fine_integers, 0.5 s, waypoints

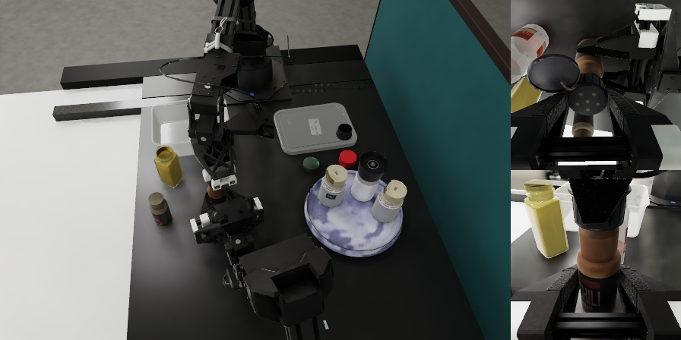R -124 30 54, -24 96 -11, 97 25 1, 36. L -123 25 133, -1 0 -100, 25 -97 0, 35. Camera -98 -466 815, 7 59 -81, 99 -12 0
-12384,2960,5441,-10911,-14099,-9852,3572,-12328,2493,13338,-31131,-3935,111,3474

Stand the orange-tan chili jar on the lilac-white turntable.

-12383,2960,5442,-10970,-14108,-9808,3000,-12337,2663,10110,-31167,-3788,115,0
